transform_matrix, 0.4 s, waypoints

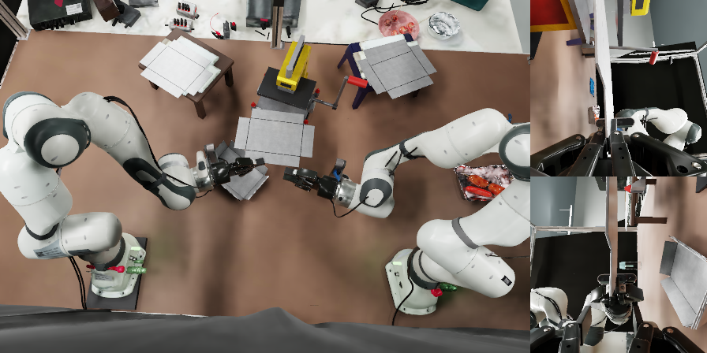R 268 -56 203, 29 96 0, 1 0 -100, 51. L 307 37 203, 34 -94 3, -4 1 100, 3. Camera -145 14 1286, 35 0 -94, 5 -100 2
right matrix: 0.958 0.006 0.287 0.268 -0.287 -0.002 0.958 -0.056 0.007 -1.000 0.000 0.203; gripper: 0.051
left matrix: 0.938 -0.042 0.344 0.307 0.345 0.012 -0.939 0.037 0.036 0.999 0.026 0.203; gripper: 0.003

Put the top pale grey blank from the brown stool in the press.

right matrix: 0.939 0.002 0.343 0.305 -0.343 -0.005 0.939 -0.043 0.004 -1.000 -0.004 0.203
left matrix: 0.938 -0.040 0.344 0.307 0.345 0.013 -0.939 0.036 0.033 0.999 0.026 0.203; gripper: 0.000
